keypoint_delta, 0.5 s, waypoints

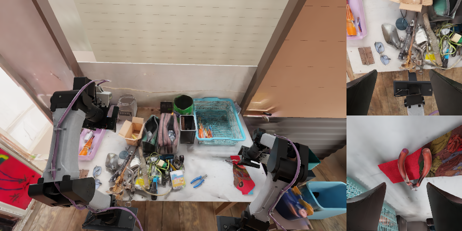R 438 838 423, 0 100 1, -34 1 -94, 67. L -290 518 401, 2 89 46, 100 2 -8, 87. Camera 885, 2 73 68, 100 -3 0

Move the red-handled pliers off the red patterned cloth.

R494521488499502502499500493 L500500500
